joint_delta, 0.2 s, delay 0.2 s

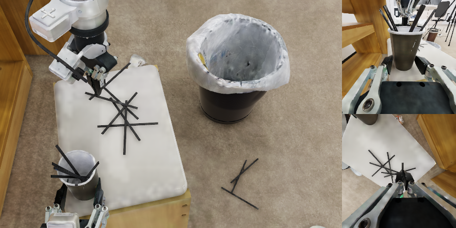R joints 58 79 -100 68 53 -23 -68, 559 -30 485, -2 8 -100, 97 23 0, 3. L joints 81 -58 -30 -126 -24 19 24, 434 95 455, 75 -62 -23, -64 -77 0, 56. Camera 130 149 1138, 39 -33 -86, -64 -77 0

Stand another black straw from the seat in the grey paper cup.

R516450535540545485528497 L500500500500500500500495
